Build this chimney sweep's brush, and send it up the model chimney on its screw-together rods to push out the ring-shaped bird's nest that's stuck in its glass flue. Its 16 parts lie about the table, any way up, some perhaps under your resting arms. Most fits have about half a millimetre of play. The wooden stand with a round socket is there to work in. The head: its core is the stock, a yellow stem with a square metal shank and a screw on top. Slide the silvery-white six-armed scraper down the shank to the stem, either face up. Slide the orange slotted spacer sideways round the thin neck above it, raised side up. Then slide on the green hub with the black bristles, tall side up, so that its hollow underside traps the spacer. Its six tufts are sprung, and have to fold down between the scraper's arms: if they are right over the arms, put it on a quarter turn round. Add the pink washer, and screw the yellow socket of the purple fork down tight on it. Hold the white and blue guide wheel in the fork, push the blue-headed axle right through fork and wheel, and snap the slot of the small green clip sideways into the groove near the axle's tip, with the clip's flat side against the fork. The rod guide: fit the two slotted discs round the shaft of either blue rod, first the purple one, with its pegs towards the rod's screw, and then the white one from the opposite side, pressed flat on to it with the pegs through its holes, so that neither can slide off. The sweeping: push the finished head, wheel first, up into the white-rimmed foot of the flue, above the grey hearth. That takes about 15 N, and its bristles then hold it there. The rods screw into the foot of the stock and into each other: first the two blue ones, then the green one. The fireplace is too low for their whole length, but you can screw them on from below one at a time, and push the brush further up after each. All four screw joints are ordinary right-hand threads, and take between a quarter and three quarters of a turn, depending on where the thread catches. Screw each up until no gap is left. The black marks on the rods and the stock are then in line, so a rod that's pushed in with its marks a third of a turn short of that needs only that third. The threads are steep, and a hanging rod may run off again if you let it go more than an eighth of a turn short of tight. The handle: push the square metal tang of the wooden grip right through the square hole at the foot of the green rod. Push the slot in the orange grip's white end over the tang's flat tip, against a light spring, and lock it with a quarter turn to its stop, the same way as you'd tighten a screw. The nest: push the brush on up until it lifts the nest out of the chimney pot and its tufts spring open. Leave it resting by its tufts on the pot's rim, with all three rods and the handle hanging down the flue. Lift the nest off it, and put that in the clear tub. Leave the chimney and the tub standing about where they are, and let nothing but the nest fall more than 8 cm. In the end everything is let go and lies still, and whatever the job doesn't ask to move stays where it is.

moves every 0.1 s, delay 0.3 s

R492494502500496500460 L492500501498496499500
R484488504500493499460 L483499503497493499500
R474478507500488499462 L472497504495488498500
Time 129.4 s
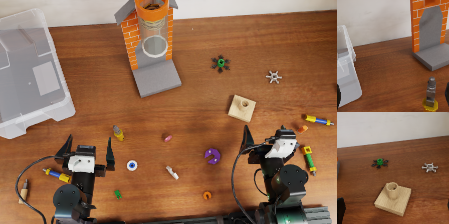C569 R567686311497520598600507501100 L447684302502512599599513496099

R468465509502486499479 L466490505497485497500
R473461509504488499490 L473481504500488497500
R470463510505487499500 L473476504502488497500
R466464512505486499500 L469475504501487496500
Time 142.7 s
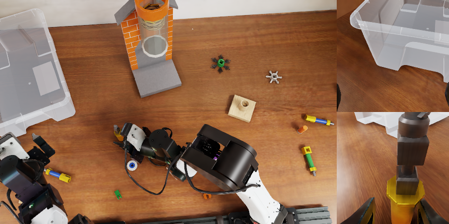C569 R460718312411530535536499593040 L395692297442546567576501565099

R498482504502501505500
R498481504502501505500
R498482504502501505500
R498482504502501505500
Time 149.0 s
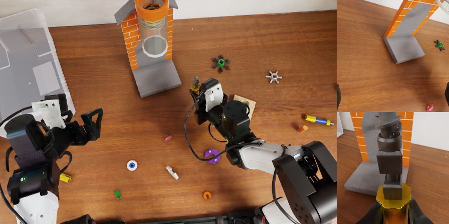C569 R521691344449525582585500553022 L447671316534549580589457488099

R545502502499515499490 L537479493498516489500
R547502500499516499490 L539477496498516487500
R548502498498516499490 L540476500498515486500
R548503496498516499490 L540477502497515485500
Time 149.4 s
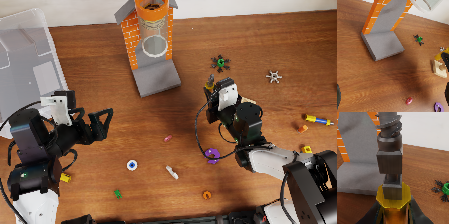C569 R532690344458525588590500543022 L456667315548547574583449478099

R546504495499516499490 L541476504496514485500
R545506493498517499490 L543475505495514485500
R542508492498516500490 L542477505494514485500
R532511495499512500490 L542478503493514485500
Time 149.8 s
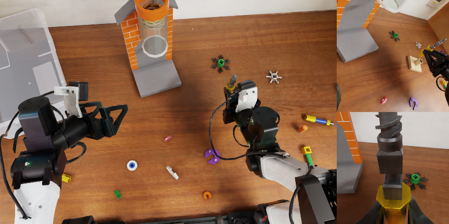C569 R547690343473524593596500528022 L467661317564542565573440467099

R522516497499509499490 L543480501492514485500
R514520499497506499490 L542480499492513486500
R509524499495505499490 L542481497491514487500
R507521500496504499490 L544482495490514488500
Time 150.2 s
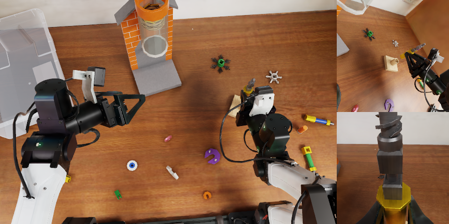C569 R559690341486523596599500515022 L480654320577535554559429461099

R505518500497503499490 L542483494490514489500
R505516500496503499490 L542484491489515489500
R505514500496503499490 L543485490489515490500
R505511500497503499490 L542486489489515491500
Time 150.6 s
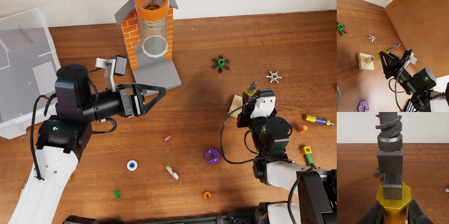C569 R561693341488523597599500513022 L494649321587528540545420459099

R505511500497503499490 L542488487489515491500
R505510500497503499490 L542488486488515492500
R505510501497503499490 L541490485488515493500
R505510501497503499490 L538502493488513495500
